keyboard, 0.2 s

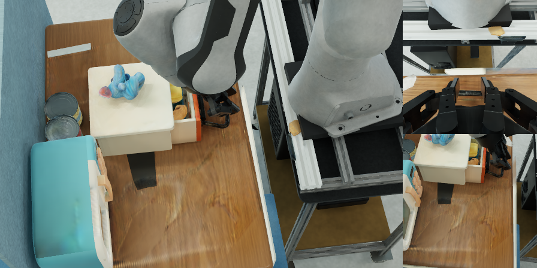R 54 986 586, 50 86 7, 13 0 -99, 33. Camera 1039, 0 89 46, 100 0 0

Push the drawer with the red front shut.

> a17 f2 s2 j1 x1
